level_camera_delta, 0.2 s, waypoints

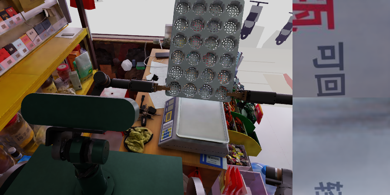R 331 496 555, -99 1 17, -13 -62 -77, 52. L 83 496 595, 99 1 -17, -13 -62 -78, 52. Base. Camera 772, -1 68 74, 100 2 0

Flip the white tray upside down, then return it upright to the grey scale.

R498491514520499497459 L498491513519499497459 B500500501
